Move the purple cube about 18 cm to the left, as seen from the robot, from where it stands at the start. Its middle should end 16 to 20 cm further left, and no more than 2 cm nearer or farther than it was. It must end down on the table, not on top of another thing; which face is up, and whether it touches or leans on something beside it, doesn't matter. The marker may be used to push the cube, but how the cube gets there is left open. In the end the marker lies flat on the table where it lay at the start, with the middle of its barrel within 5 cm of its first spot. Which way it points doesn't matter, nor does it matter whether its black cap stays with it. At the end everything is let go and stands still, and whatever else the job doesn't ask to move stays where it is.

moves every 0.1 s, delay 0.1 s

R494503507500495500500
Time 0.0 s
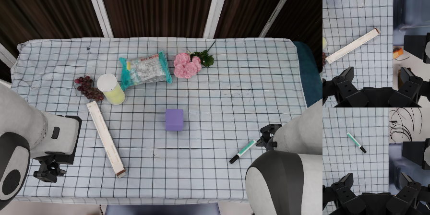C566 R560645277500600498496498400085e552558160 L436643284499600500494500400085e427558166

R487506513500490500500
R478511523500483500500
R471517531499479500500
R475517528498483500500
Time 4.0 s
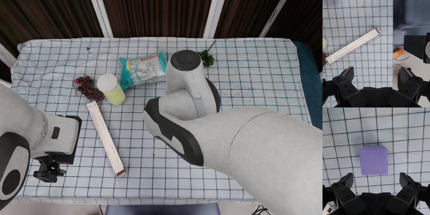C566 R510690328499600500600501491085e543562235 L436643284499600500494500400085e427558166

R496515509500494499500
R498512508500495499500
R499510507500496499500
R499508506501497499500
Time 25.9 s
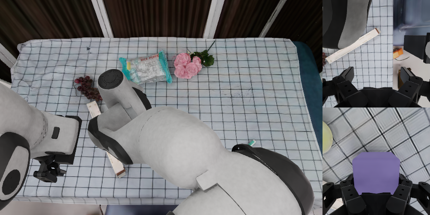C566 R464711329500600500584500445066e521582249 L436643284499600500494500400085e427558166

R501503501500501500519
R501502501500500500515
R501498500
R500495500
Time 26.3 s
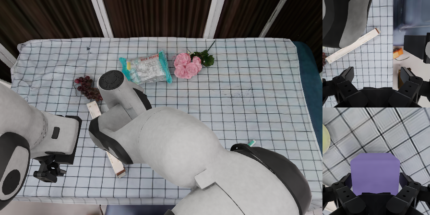C566 R464712329500600499583499445084e520583250 L436643284499600500494500400085e427558166

R500486499
R501478497
R502462496
R504448494
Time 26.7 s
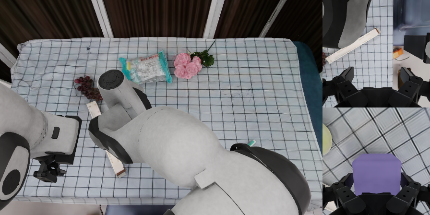C566 R464711330500600500583500445084e521582249 L436643284499600500494500400085e427558166

R505438492
R506434490
R506444488
R506457487
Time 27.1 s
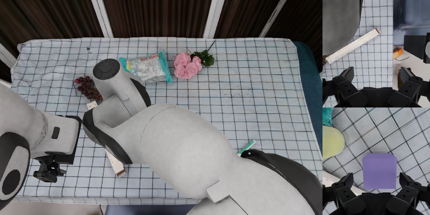C566 R463698332500600502583501445084e523577246 L436643284499600500494500400085e427558166

R505472486
R505482486
R505488486497500500500
R505489486497500500500
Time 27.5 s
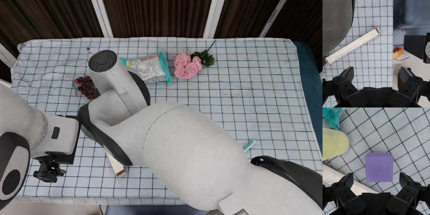C566 R464691332500600502583501445084e524574243 L436643284499600500494500400085e427558166

R504489486
R504489486
R504489486
R504489486
R504489486
R504489487
R504491490
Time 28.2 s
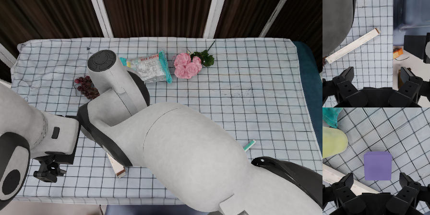C566 R464690330501600501584500445084e524574243 L436643284499600500494500400085e427558166

R504494493
R503498496
R502500497
R502501497
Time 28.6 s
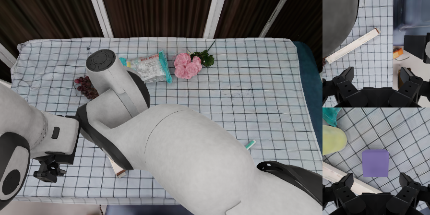C566 R464688329501600501584499445084e525572241 L436643284499600500494500400085e427558166

R501501498
R501500498
hold
hold
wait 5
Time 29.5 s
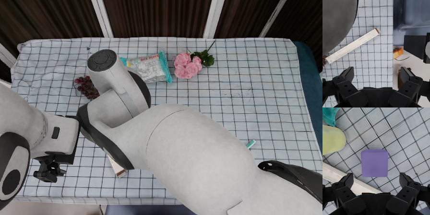C566 R465688329501600500583499445084e526572241 L436643284499600500494500400085e427558166

hold
hold
hold
hold
